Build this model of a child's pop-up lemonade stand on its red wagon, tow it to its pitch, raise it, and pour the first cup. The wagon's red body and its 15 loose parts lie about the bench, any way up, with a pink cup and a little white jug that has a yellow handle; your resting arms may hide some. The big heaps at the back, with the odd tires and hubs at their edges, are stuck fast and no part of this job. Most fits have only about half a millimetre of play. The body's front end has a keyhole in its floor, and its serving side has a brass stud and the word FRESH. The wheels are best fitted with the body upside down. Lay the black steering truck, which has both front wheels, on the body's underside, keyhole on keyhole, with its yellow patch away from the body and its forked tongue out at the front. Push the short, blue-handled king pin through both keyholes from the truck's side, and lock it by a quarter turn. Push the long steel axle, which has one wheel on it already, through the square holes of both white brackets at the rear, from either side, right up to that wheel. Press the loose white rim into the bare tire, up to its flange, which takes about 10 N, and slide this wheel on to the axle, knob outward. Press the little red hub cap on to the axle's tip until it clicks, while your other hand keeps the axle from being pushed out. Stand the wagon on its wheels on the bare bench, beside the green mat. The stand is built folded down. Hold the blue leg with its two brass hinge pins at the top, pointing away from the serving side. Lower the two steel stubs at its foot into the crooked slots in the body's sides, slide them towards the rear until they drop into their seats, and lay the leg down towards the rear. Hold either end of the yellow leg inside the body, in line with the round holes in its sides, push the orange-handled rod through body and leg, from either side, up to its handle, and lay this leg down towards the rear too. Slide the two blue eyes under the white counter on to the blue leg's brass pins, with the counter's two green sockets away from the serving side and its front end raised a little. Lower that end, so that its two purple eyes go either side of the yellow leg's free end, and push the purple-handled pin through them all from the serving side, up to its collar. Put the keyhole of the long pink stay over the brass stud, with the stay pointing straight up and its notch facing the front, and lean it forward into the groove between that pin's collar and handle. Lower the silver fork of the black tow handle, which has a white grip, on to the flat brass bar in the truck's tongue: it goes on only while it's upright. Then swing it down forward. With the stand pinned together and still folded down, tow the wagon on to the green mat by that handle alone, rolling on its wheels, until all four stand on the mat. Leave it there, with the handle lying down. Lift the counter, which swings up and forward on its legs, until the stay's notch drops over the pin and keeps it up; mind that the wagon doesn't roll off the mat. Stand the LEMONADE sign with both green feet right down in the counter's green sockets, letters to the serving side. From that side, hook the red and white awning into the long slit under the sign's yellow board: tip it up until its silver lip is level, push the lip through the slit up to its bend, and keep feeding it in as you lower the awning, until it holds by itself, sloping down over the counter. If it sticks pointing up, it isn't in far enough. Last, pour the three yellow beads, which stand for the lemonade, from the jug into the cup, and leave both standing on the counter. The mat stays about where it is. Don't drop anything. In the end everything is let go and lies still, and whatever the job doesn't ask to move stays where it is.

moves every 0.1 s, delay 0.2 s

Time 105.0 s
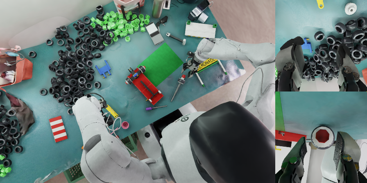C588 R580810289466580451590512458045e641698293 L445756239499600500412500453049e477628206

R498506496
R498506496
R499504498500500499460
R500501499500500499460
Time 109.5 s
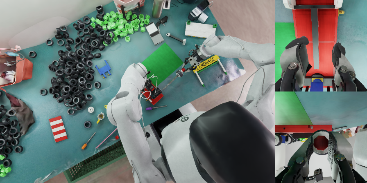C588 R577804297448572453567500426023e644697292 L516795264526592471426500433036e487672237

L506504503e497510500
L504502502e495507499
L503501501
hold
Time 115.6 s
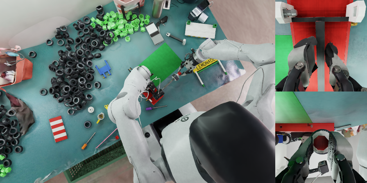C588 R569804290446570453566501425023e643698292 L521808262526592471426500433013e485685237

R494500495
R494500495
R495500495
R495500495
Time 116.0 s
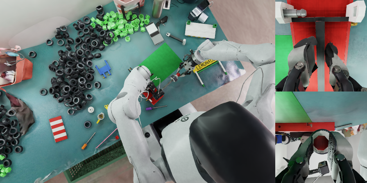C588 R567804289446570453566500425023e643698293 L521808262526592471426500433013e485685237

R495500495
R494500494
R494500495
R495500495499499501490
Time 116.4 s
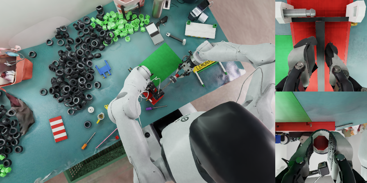C588 R565804287446570453566500425023e642698293 L521808262526592471426500433013e485685237

R495500495
R495501495
R496500495
R497500496
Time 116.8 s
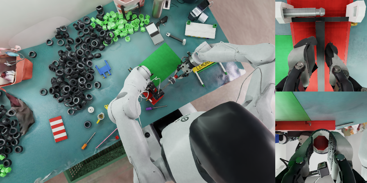C588 R563804285446569452566500425023e641699293 L521808262526592471426500433013e485685237

R497500497500501501490
R496499496498500502490
R495497494496499503490
R494497494497498503490
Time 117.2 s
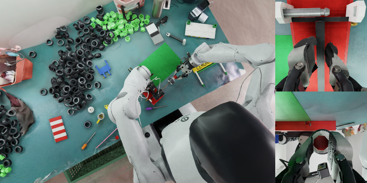C588 R563804284445569453566500424023e641699293 L521808262526592471426500433013e485685237

R494498494
R500500500500500500490
hold
hold
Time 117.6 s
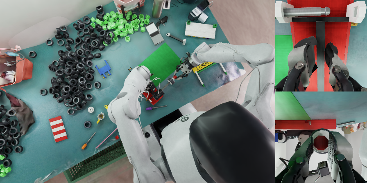C588 R562804284444567451566500425023e640700293 L521808262526592470426499433013e485685237

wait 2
R500499498500501500490
R501498497500503500490
R501498498
R500498499
hold
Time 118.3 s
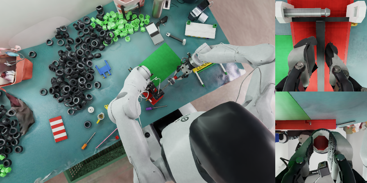C588 R563804284443567453564500423023e642699293 L521808262526592470426499433013e485685237

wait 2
R498499499
R497499498
R496499496499499501490
R496498495498498503490
R495498494497498504490
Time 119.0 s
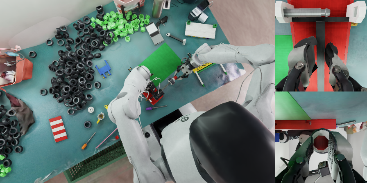C588 R563804284443568453564500423023e642699292 L521808262526592470426499433013e485685237

R495499493497499502490
R494499492
R500500500500500500490
R500500500
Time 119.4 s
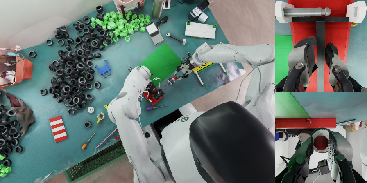C588 R562804284442566452565501424023e641700293 L520808261526592470426499433013e485685237

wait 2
R501500500
R502500502
R504501500499502501490
R505503498498505501490
R505504496498505501490
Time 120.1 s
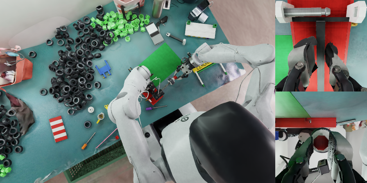C588 R563804284441565452564501423023e642700292 L520808262526592470426499433013e485685237

R503503498
R502502500
hold
hold
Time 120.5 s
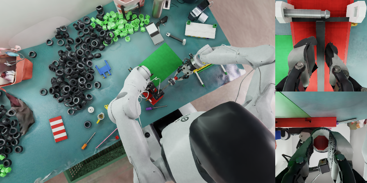C588 R563804283439563453561500421023e644701292 L520808262526592470426499433013e485685237

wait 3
R500501499
R499501498
R498500498499500500490
R497500497498499501490
R496500496
R495499495
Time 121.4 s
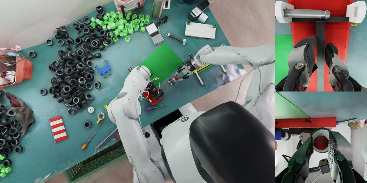C588 R564805282438563453561500421023e643701292 L520808262526592470426499433013e485685237

R494498494
R493498493499498502490
R500500500500500500490
R500500500
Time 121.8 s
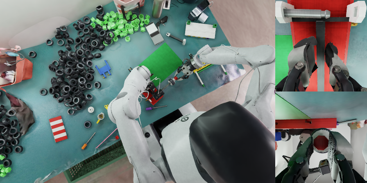C588 R563806283439563453561500421023e643701292 L520808261526592470426499433013e485685237

hold
hold
hold
R500499501
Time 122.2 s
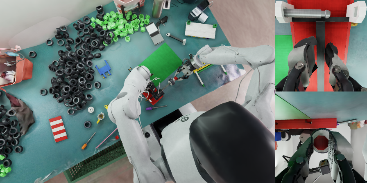C588 R563806282438563453561500420023e643701292 L520808261526592470426499433013e485685237

R502499502
R499493506504496497490
R496487509507493493490
R495490507505495495490
R497496503
hold
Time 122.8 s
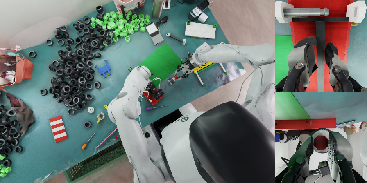C588 R563802285446570453565500424023e642698293 L521808262526592470426499433013e485685237

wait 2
R499499500
R498499499
R497499497
R496499496499499501490
R495499496
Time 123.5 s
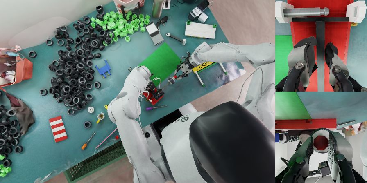C588 R562803285446570453565500424023e642698293 L521808262526592470426499433013e485685237

R495499495
R500500500500500500490
hold
hold
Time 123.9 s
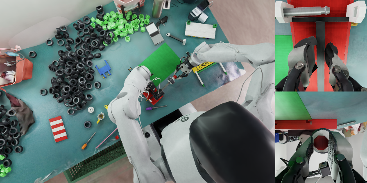C588 R562803285446570453566500425023e642698293 L521808262526592470426499433013e485685237

hold
R501500501
R502500502
R505500499500503500490
R506501495500506500490
R506501494499506500490
R506501495499506501490
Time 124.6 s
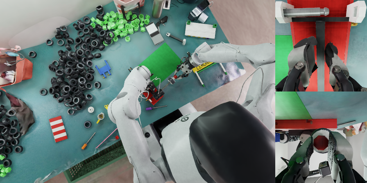C588 R563803284444570455563500422023e644698292 L521808262526592471426500433013e485685237

R506502495499506501490
R506502495499506500490
R505502496500505500490
R503501498
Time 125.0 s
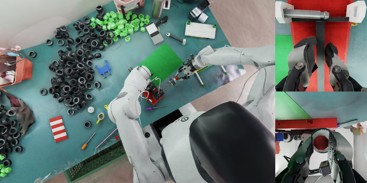C588 R565803282440569459556500417023e648698290 L521808262526592471426500433013e485685237

R502501499
hold
hold
hold
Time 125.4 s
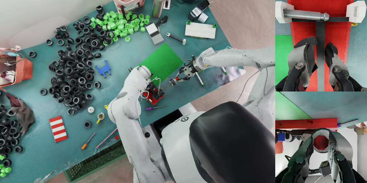C588 R565803281439569461554500416023e650698289 L521808262526592471426500433013e485685237

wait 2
R500501499
R499501498
R498500497499499501490
R497499496497499502490
R496499496
R495499495499502500490
R494498494499502501490
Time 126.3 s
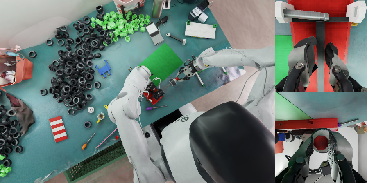C588 R565803281438568460554499416023e650698289 L521808262526592471426500433013e485685237

R500500500500500500490
R500500500
hold
hold
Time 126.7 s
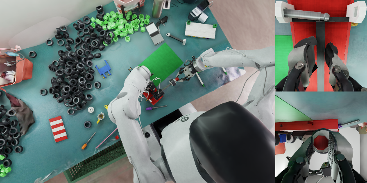C588 R565804281438568461552499415023e650698289 L521808262526592470426500433013e485685237

R500499501
R502499502
R498499506500496500490
R494498508501493500490
R492498509502493500490
R495498506501496500490
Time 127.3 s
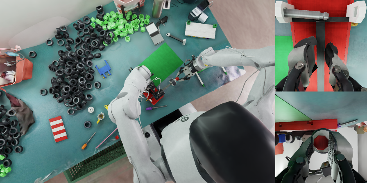C588 R565804283440568458557499418023e648698290 L521808262526592471426500433013e485686237

R496499505501497500490
R495498506501496500490
R494498507501495500490
R494498507501494500490
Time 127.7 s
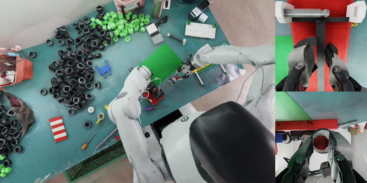C588 R564804284443569455562499421023e644698292 L521808262526592470426500433013e485686237

R495498507501495500490
R496498505
R498499503
R498499502
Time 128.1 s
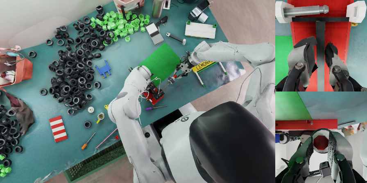C588 R562803286447569452566499425023e640698293 L521808262526592470426500433013e485686237

R498499502
R499499502
R499499501
R499499501
R499499501
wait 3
R498499500
R497499498
R497500497
R496499497499499501490
R496499496498498502490
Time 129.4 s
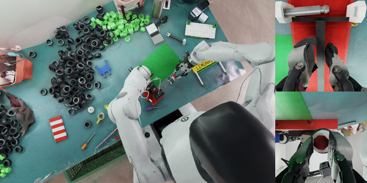C588 R562803286447570452567500425023e640698294 L521808262526592471426500433013e485685237

R496499495498498502490
R496499494498500500490
R495499493
R500500500500500500490
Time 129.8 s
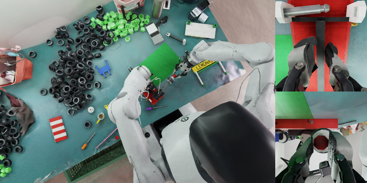C588 R561803286447569451567500426023e639699294 L521808262526592471426499433013e485685237

R500500500
hold
hold
hold
